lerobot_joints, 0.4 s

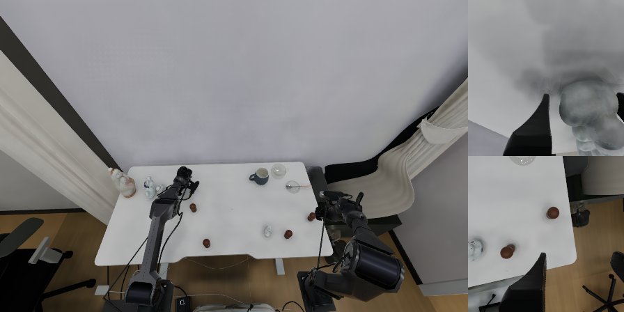R joints -28 83 -40 0 35 -17, 250 -430 232, 24 -14 -96, -17 -98 10, 80. L joints -6 164 -132 23 59 94, 537 306 23, 12 32 -94, -93 38 1, 79. Camera -54 11 1057, 63 -3 -78, -5 -100 1
{"right_j1.pos": -28.2, "right_j2.pos": 83.2, "right_j3.pos": -40.2, "right_j4.pos": -0.2, "right_j5.pos": 34.7, "right_j6.pos": -17.2, "right_grip.pos": 80, "left_j1.pos": -5.6, "left_j2.pos": 164.1, "left_j3.pos": -132.4, "left_j4.pos": 23.5, "left_j5.pos": 59.0, "left_j6.pos": 93.6, "left_grip.pos": 79}

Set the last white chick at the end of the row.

{"right_j1.pos": -28.2, "right_j2.pos": 83.2, "right_j3.pos": -40.2, "right_j4.pos": -0.2, "right_j5.pos": 34.7, "right_j6.pos": -17.2, "right_grip.pos": 80, "left_j1.pos": -6.4, "left_j2.pos": 159.2, "left_j3.pos": -128.0, "left_j4.pos": 23.5, "left_j5.pos": 59.7, "left_j6.pos": 92.6, "left_grip.pos": 79}
